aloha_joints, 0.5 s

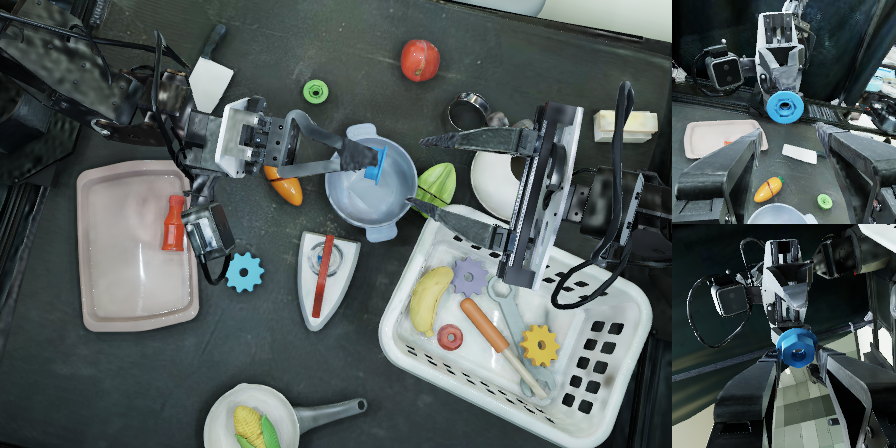R joints -10 -8 42 -14 -35 118, 37 14 295, 1 100 0, -28 0 -96, 26. L joints 11 -24 54 21 -32 -33, 37 66 291, 0 -100 -1, -96 0 26, 42. Camera 171 14 753, -16 -3 -99, -23 97 1
[0.189, -0.425, 0.947, 0.364, -0.552, -0.574, 0.70, -0.172, -0.143, 0.726, -0.241, -0.618, 2.054, 0.43]

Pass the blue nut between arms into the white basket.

[0.179, -0.358, 0.868, 0.325, -0.548, -0.542, 0.72, -0.172, -0.143, 0.726, -0.241, -0.617, 2.055, 0.36]
